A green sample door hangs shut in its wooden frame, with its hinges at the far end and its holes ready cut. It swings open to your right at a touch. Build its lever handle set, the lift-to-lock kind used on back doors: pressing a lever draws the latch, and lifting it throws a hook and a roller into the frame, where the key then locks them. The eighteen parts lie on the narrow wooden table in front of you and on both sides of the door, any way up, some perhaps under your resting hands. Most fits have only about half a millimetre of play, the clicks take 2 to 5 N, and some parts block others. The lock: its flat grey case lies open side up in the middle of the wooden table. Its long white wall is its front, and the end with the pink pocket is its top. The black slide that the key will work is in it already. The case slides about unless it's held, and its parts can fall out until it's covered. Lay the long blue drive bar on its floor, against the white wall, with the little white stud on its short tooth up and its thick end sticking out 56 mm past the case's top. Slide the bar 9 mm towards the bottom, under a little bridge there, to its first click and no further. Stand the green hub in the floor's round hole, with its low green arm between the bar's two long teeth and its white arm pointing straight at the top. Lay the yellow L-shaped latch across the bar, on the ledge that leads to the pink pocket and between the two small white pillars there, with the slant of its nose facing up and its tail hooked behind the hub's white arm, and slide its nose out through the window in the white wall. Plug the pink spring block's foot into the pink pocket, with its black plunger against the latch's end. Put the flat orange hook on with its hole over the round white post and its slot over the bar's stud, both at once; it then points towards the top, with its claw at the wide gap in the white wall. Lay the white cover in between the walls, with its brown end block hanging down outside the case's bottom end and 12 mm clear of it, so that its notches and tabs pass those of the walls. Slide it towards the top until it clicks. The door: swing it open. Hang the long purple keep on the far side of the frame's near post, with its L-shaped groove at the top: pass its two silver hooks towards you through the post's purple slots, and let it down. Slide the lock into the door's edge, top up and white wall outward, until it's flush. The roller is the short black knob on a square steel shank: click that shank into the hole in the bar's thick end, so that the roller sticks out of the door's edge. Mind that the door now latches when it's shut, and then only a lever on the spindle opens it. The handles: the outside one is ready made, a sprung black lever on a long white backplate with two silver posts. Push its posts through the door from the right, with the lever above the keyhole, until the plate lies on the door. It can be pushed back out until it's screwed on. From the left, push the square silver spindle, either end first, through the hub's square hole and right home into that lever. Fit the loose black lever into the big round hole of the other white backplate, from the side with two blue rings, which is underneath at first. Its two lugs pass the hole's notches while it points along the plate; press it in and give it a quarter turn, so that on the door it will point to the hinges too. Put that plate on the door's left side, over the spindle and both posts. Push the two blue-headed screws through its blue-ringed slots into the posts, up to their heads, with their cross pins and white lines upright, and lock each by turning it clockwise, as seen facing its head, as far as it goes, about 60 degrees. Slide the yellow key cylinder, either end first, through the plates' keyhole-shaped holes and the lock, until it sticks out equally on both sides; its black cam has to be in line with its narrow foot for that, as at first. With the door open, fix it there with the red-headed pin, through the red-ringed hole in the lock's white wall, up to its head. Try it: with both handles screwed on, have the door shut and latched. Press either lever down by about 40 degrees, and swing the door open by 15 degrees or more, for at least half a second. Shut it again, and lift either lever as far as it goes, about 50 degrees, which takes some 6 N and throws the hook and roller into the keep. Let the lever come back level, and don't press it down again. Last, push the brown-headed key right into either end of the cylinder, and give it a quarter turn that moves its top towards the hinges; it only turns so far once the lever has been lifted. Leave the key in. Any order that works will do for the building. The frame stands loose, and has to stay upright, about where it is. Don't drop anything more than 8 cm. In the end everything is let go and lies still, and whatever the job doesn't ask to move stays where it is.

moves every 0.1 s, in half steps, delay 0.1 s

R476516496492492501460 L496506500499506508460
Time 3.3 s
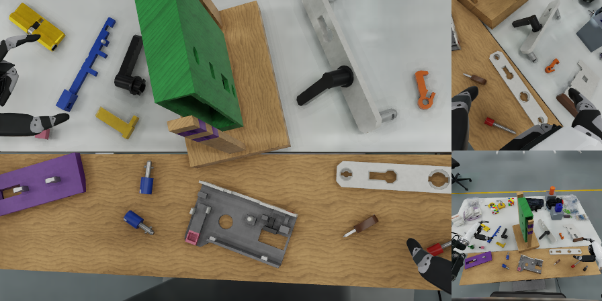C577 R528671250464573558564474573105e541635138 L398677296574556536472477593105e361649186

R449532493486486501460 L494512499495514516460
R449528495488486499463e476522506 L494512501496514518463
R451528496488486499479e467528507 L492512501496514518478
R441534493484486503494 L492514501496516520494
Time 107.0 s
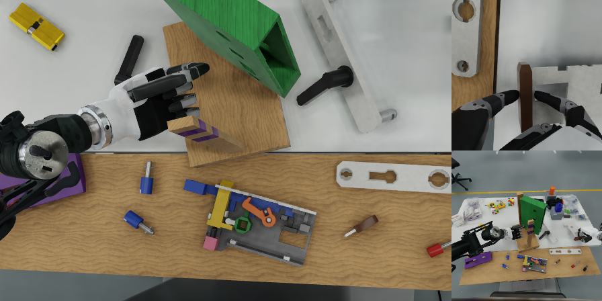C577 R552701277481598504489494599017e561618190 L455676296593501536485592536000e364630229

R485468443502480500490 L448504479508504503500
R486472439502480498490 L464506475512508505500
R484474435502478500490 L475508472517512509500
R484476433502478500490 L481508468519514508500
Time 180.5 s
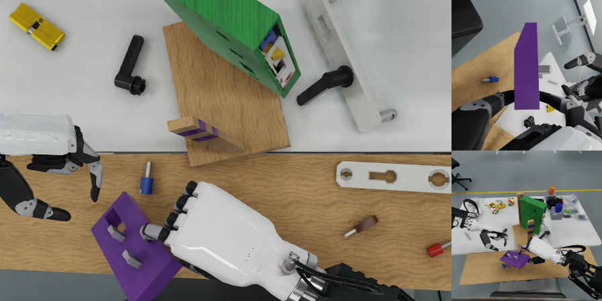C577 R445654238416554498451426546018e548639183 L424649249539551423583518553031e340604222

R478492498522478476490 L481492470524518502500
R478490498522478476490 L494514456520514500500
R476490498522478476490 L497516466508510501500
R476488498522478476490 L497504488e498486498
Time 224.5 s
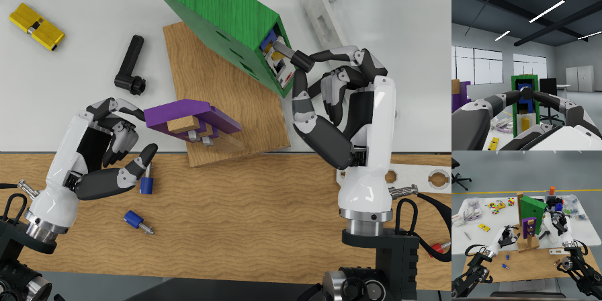C577 R491635284434457561566504575013e532650175 L444650271597488521479503598026e359648184

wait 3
R498500500
R498502500498504502492
hold
R498502498498504504492
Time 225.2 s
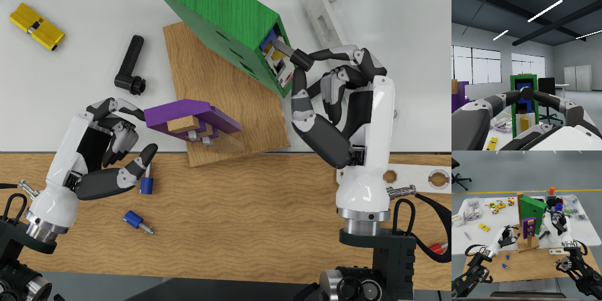C577 R490636284435457562567505574013e531650175 L444650271597488521479503598026e359648184

R498502500
R496500502
R496500504
R496502504
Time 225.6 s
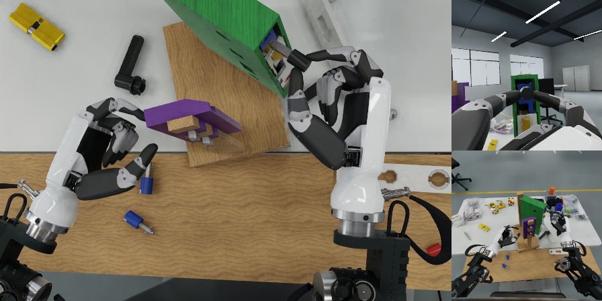C577 R490635285436456563568506573013e530650175 L444650271597488521479503598026e359648184

R496502504
R498502504
R496502504e488504497
R496502502e486506497
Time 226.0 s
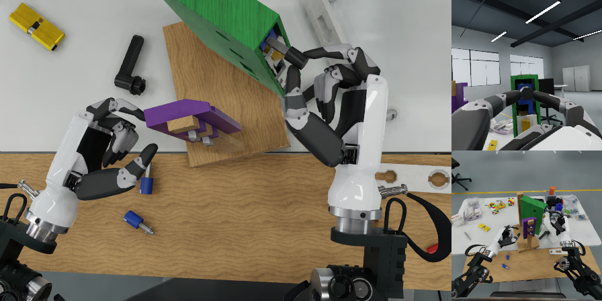C577 R489635285436456563568506573013e529651175 L444650271597488521479503598026e359648184

R496504502
R498504504
R498502504
R498500504
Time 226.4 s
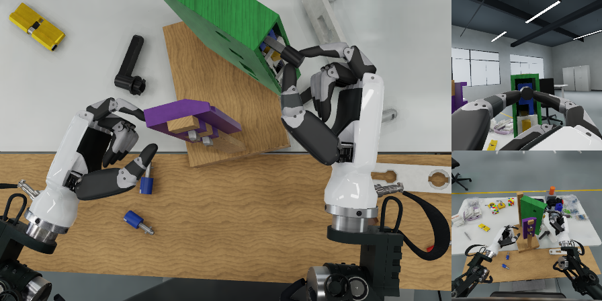C577 R488636286436456563568506573013e528651176 L444650271597488521479503598026e359648184

R496502504
R494502505
R496500504
R496500504
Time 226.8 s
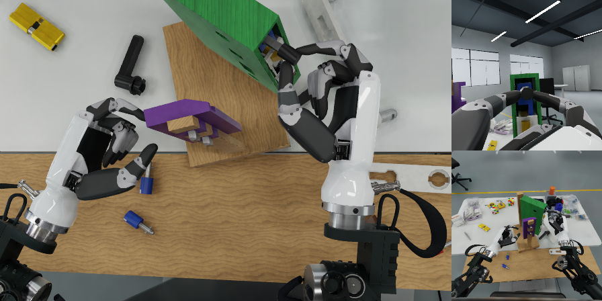C577 R488636286436456563568506573013e527651176 L444650271597488521479503598027e359648184

hold
hold
hold
hold
hold
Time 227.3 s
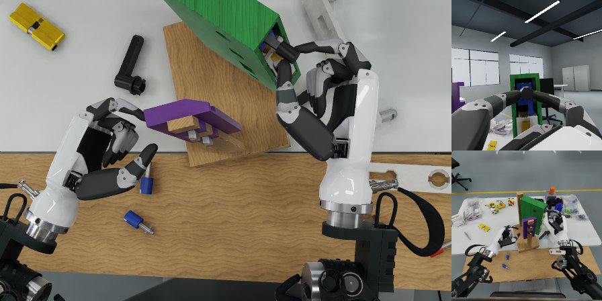C577 R487636287436456563568506573013e527651177 L444650271597488521479503598027e359648184

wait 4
R500500500500498502492
R498500500
R498500504
R496500504
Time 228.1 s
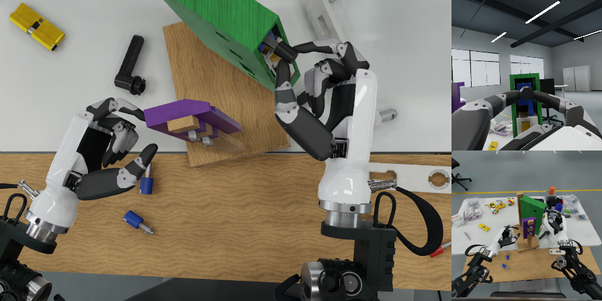C577 R487636287436456563568507573013e527652177 L444650271597488521479503598027e359648184

R494500505
R496500502
R496500502
R496500502
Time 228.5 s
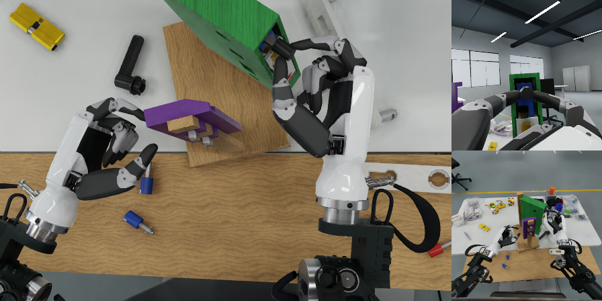C577 R486636288436456563568507573013e526652178 L444650271597488521479503598027e359648184

R496500502
R496500502
R496500502
R496500502
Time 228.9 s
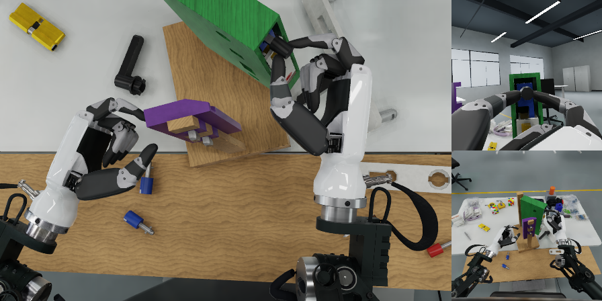C577 R486636288436456563568507573013e525652178 L444650271597488521479503598027e359648184

R496500502
R494500501
R494500501
R496500502
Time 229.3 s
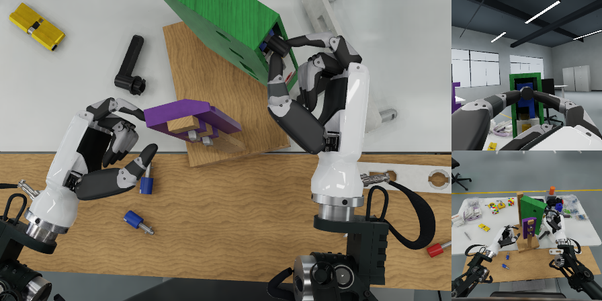C577 R485636288436456563568507573013e525652179 L444650271597488521479503598027e359648184

R496500502
R496500502
R496500502
R496500502
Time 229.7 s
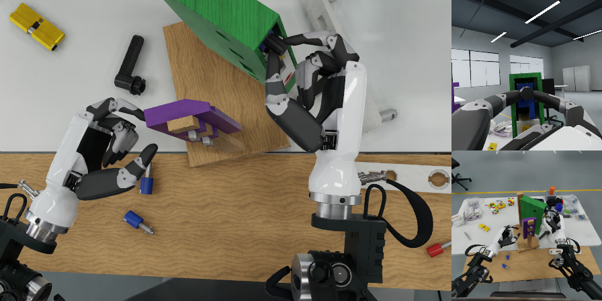C577 R484636289436456563568507573013e525652179 L444650271597488521479503598027e359648184

R496500502
R496500502
R496500502
R496500500
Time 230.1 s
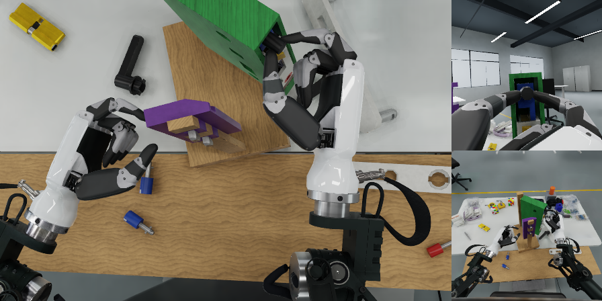C577 R484636289436456563568507573013e524652180 L444650271597488521479503598027e359648184

R494500501
R494500501
R494500501
R494500501
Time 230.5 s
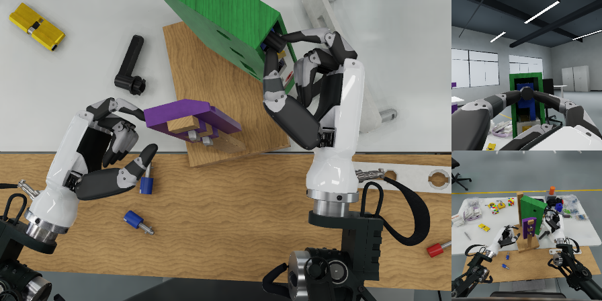C577 R484636290437456563568507573013e524652180 L444650271597488521479503598027e359648184

R494500499
R494500499
R494500499
R494500499
R494500499
R494500499
R496500498
R498500500
R498500500500498500520
R498500498500500500520
R498500498500500500512
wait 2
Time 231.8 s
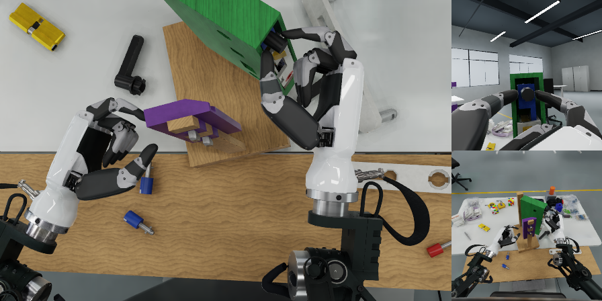C577 R484636289436456563568507573020e524652180 L444650271597488521479503598027e357647185

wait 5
R502500500 L475514508503506514490
R504500498 L451526516509512529490
R511500493 L438530524511512535500
R517500490 L440528522511512535500
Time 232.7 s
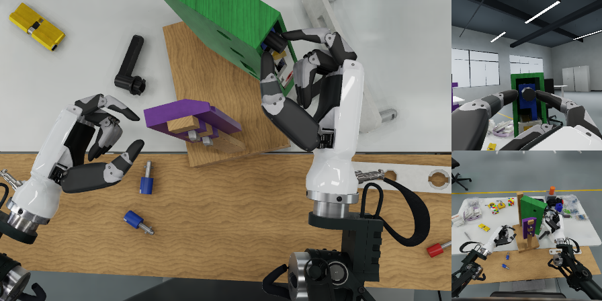C577 R484636289436456563568507573020e526651179 L437654273599503514486496599022e351642188

R537506491498494496500 L440528522511512535500
R556510493497490490500 L440528522513514535500
R560520519496484480476 L440528522513514535500
R548526542496478476476 L440528524511512535500
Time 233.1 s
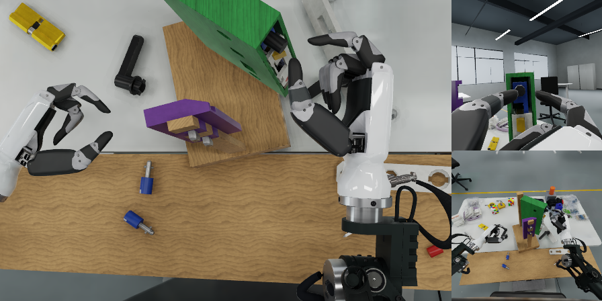C577 R493638289429460558562505579008e534648179 L425661277596528505499486599022e343634193

R543520554496476474500 L440528522511512533500
R539518555496476474500e554452561 L440528522511512533500
R530514547498476474500 L440530522511512535500
R520512544497476472500 L442528521511514535500
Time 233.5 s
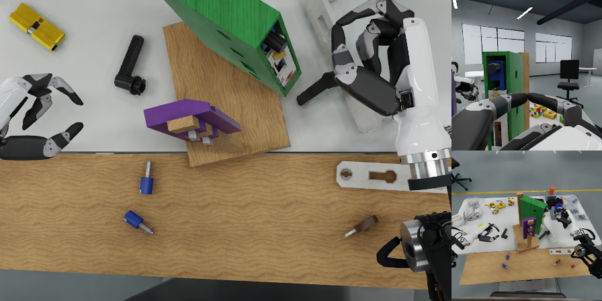C577 R499644298414476544546499589000e543640189 L413667281586551500512480597022e338627197

R503514538498476474500 L442528521509514533500
R493512533498476474500 L440528522511512533500
R480512526496476476500 L440528522511512533500
R474510524496476476500 L442528519509514533500
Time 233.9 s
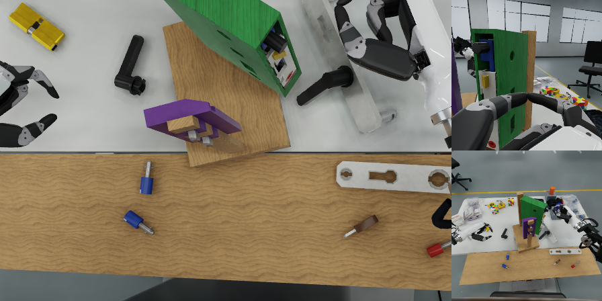C577 R496648303404494527528496596000e545633200 L402674284571571496527477593022e336622202

R466512519498474476500 L442528521511514533500
R459508518498474478500 L442528521511512533500
R453508516496474478500 L442528521511512533500
R451508516496474478500 L442526521511512533500
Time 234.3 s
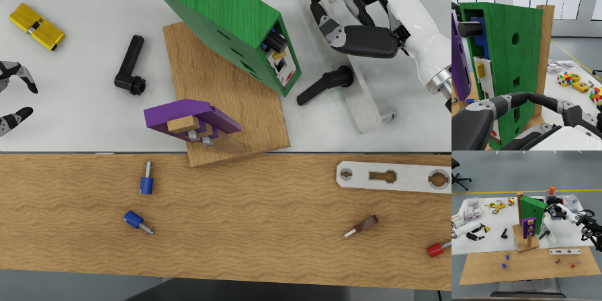C577 R488653305401512507507497600000e541627211 L390681288550586496542479588022e336619206

R451508516498476478500 L442526521511512533500
R449508517498476478500 L444528521511514533500
R467498511499484488500 L444528519509514533500
R483488510 L446528519509512533500
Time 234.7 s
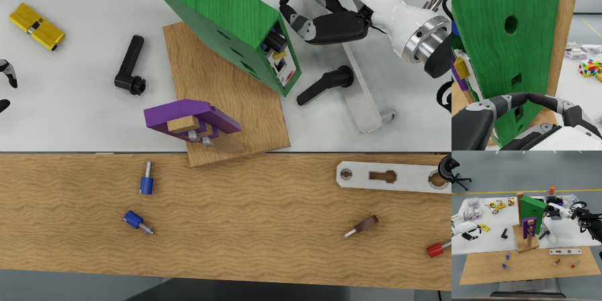C577 R480656307403525491491500600000e533622220 L377688291526596499555485582022e337617210

R496496504 L446528521511512533500
L444528521511514533500
L444528521511514533500
L446528519509512533500
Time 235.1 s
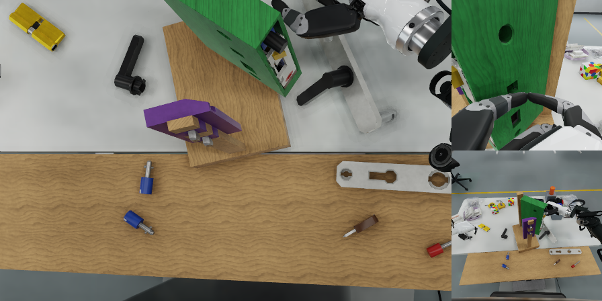C577 R479655308404525491491500600000e531621222 L365695295502600506566494575022e339616213

L447530519509512531500
L453528518509512527500e513490527
L465522513506508520500e508486525
L475522510503504512500
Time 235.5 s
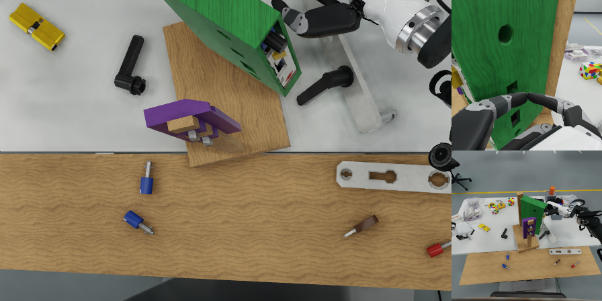C577 R479655308404525491491500600000e531621222 L355701298483598512572504569022e341617217

L485524509
L490526505500502504500
L492520505
L494516505e514498521
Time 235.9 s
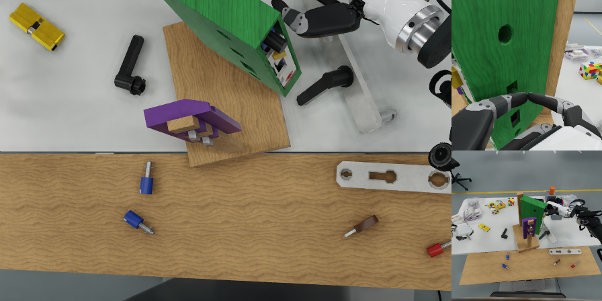C577 R479655308404525491491500600000e531621222 L353706300480597513572505569022e344618220

L494514505e512494519
L492510505500502504500
L496510504
L496510502500502502500
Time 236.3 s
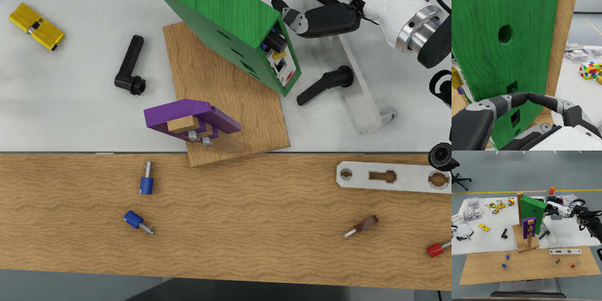C577 R479655308404525491491500600000e531621222 L351708300480597514572506569022e347619223

L496510502
L498508502
hold
hold
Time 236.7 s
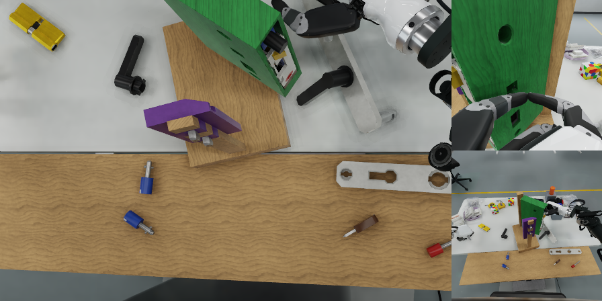C577 R479655308404525491491500600000e532621222 L351710301479597514573506568022e349621224

hold
hold
R494500480 L500508502
R488502461500496500500 L496516504
R490506453500492500500 L494520505
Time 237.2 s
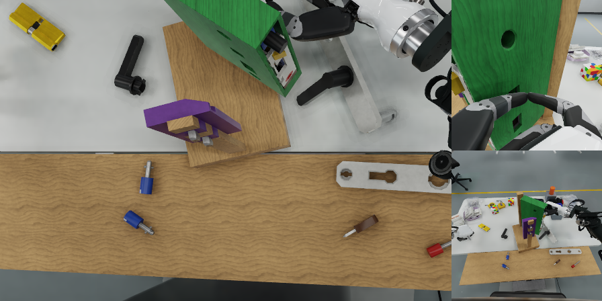C577 R477655304404525489489499599000e535622219 L350711301479597514573506568022e351623225

R488504457500494500500 L495520507502498502500
R480500460500494500500 L496514504502498502490
R478502460500494500500 L498506502500500500490
R475502464500494500500 L498502502500500498490
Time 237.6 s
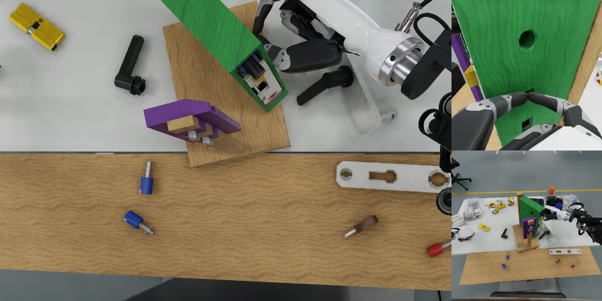C577 R473655296405526484484499599000e540624214 L350714301478597514573506568010e356626227

R473502468500494500500 L498500502500498500493
R482502482 Le492494499
R485502485498496502500
R480502484
